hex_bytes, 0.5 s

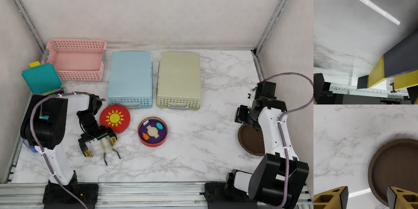R 370 842 430, 9 94 32, 97 0 -26, 45. L -216 954 345, 26 85 -47, 85 3 53, 92. Camera 969, 1 86 51, 100 -1 0

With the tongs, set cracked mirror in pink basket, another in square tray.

8008008008008008008388077FD80080380B7FF00B
